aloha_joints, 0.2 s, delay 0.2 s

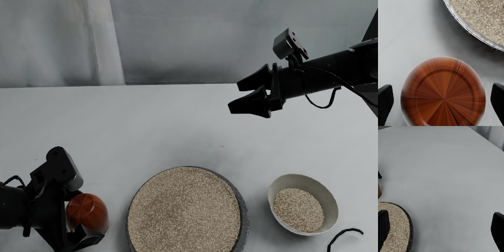R joints -1 115 -79 73 66 -105, 425 -110 189, 19 88 -43, 93 -30 -19, 100. L joints -7 84 -23 -65 23 106, 242 191 52, 31 -42 -85, -80 -61 1, 98. Camera 12 -18 494, 73 2 -69, 1 -100 -2
[-0.120, 1.467, -0.395, -1.140, 0.395, 1.847, 0.99, -0.014, 2.005, -1.375, 1.270, 1.155, -1.831, 1.00]

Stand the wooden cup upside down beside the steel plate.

[0.088, 1.156, -0.483, -0.662, 0.769, 1.464, 1.00, -0.014, 2.005, -1.375, 1.270, 1.155, -1.831, 1.00]
